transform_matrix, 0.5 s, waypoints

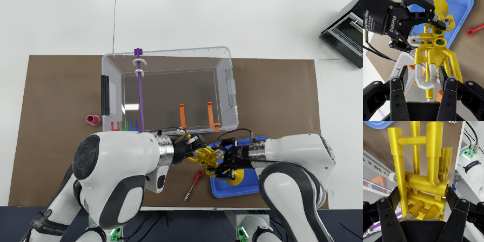R 401 -113 247, -13 65 -75, -90 24 37, 76. L 443 -50 342, 2 -59 -80, -53 67 -51, 53. Camera 460 4 891, 13 -1 -99, 1 -100 1
right matrix: -0.423 -0.896 -0.134 0.401 -0.718 0.241 0.652 -0.113 -0.552 0.372 -0.746 0.247; gripper: 0.076
left matrix: -0.846 -0.533 0.018 0.443 -0.438 0.674 -0.595 -0.050 0.305 -0.511 -0.804 0.342; gripper: 0.053

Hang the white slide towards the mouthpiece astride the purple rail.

right matrix: -0.424 -0.896 -0.134 0.401 -0.718 0.242 0.652 -0.114 -0.552 0.373 -0.746 0.247; gripper: 0.036
left matrix: -0.846 -0.533 0.018 0.442 -0.438 0.675 -0.593 -0.050 0.304 -0.510 -0.805 0.341; gripper: 0.000
